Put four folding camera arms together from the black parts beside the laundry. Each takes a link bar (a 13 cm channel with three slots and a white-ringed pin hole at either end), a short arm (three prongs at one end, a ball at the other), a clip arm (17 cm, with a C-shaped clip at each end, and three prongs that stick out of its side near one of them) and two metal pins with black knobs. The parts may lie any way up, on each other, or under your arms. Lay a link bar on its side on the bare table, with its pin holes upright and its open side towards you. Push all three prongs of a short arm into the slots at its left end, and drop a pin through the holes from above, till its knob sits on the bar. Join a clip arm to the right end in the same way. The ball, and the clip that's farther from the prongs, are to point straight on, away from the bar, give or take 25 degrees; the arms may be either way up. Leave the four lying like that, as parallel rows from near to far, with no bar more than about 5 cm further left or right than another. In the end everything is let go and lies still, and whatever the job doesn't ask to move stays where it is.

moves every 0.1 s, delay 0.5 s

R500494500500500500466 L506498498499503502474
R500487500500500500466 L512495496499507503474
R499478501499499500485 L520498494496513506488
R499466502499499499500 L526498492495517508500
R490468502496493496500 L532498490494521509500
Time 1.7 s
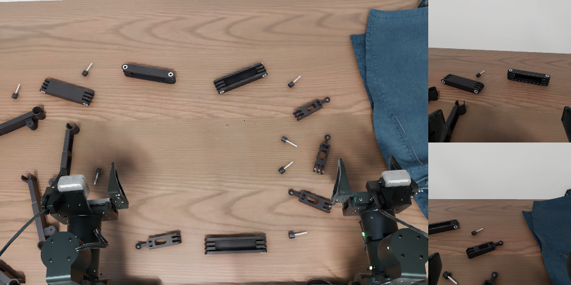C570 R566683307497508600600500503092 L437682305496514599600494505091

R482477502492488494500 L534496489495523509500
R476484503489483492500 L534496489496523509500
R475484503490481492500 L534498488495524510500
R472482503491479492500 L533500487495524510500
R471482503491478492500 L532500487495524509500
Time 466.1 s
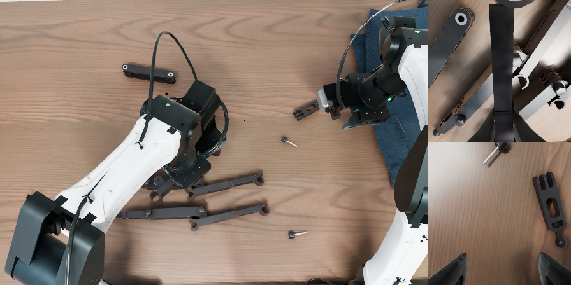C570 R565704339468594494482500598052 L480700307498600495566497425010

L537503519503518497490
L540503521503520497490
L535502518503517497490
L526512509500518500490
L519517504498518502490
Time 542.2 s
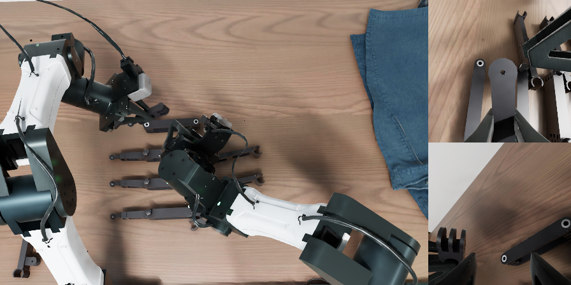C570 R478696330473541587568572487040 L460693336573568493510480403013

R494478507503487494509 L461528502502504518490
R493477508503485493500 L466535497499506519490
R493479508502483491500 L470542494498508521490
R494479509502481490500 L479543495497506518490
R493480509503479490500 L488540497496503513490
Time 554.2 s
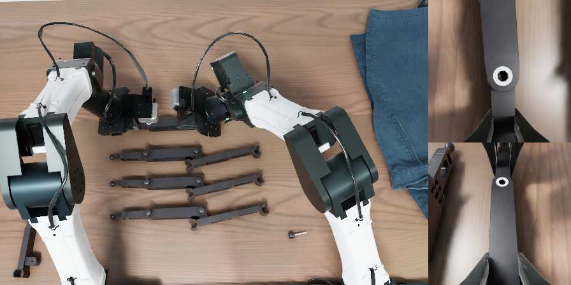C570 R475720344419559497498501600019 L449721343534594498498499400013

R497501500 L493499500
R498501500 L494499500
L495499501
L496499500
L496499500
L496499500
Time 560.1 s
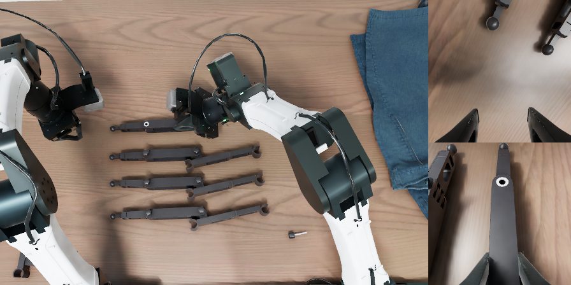C570 R474720343419559497497501600019 L418705334517598491549484414038

L453513484489477511500
L453513484489477511500
L454514483488477511500
L455515481488477511500
L456518482489478511500
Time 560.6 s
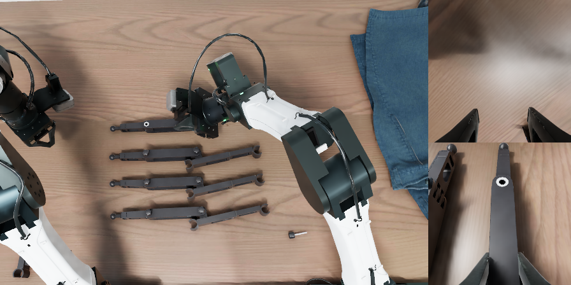C570 R474720343419559497497501600019 L402705329508598484572483433038

L460518483490480510500
L466517485491483508500
L472515485491485507500
L476514486492487507500
L480513486492489506500
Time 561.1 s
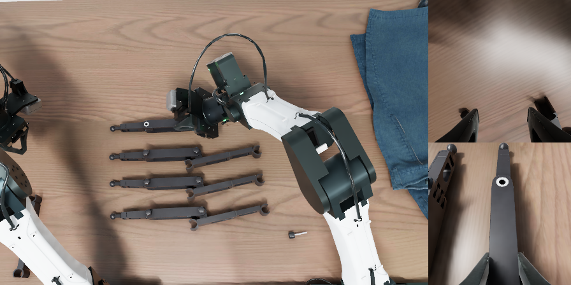C570 R474720343419559497497501600019 L386707325502597475589487456038

L485512488493492504500
L486512489494493504500
L486512489494493503500
L486512488494492503500
L485513487494492503500
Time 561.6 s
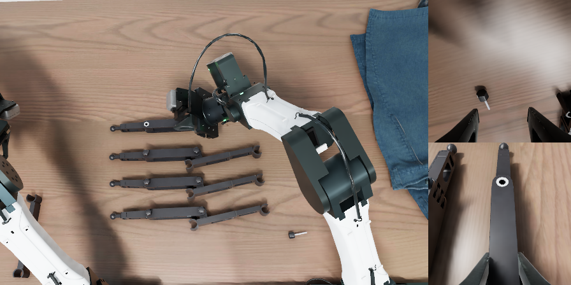C570 R474720343419559497497501600019 L376709322498595468596493474038

L486513487493492503500
L488512489494494503500
L490512491495496502500
L493512492496497501500
L493512492496497501500
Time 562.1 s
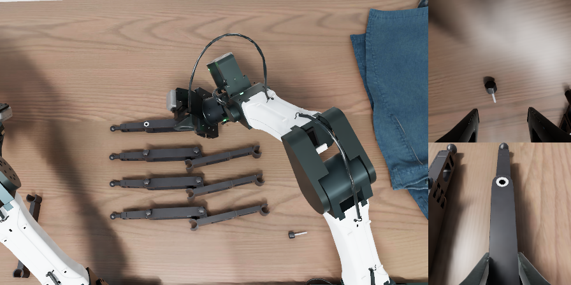C570 R474720343419559497497501600019 L372709320497593464598496481038

L494512492496497501500
L494512492496497501500
L495510493497498500500
L497506496
L499503498
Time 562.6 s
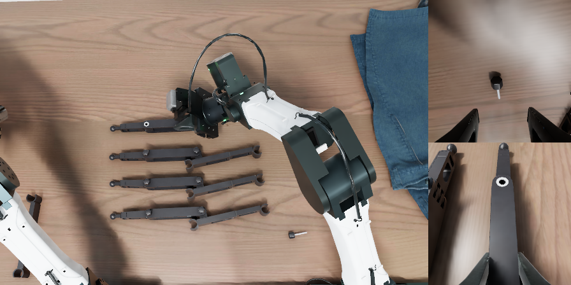C570 R474720343419559497497501600019 L370710319496592462599498485038

hold
hold
hold
hold
hold
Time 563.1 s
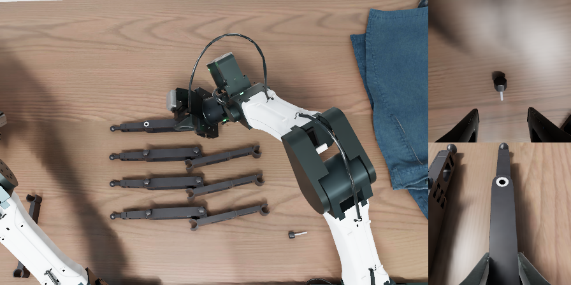C570 R474720343419559497497501600019 L369712317497591459599498487038

hold
hold
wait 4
L500505498500498500500
L499510495499496499500
L499512493499496499500
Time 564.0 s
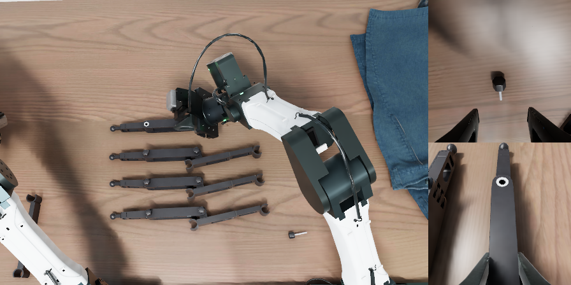C570 R474720343419559497497501600019 L369712317497591458599497487038

L499513493500495499500
L501514494500497499500
L502512496
L502509497
L500507499
L499506500
L498508501502499500500
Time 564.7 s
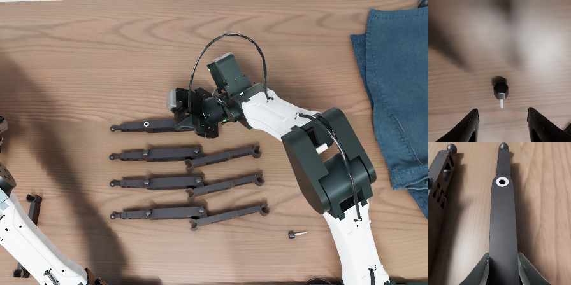C570 R474720343419559497497501600019 L369716315498590457599497490038

L499509500
L500506499
L501503499
L501502500
L501502500
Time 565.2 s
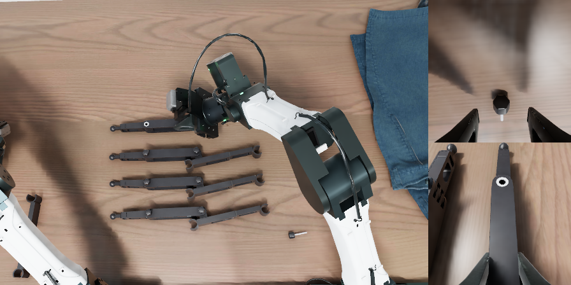C570 R474720343419559497497501600019 L368720314498591458600498491038

L501502500
L501502500
L501502500
L501502500
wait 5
L501502501
L503504503
L504506504
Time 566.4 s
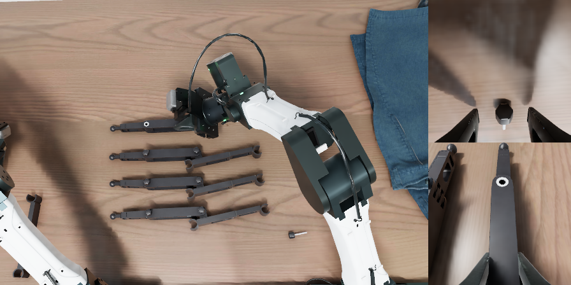C570 R474720343419559497497501600019 L368722314498591458600498491038

L504504504
L504503503
L503503502500500501495
L503503502500500501495
L504503502499500500494
L505503501499500499494
L504503502500500499494
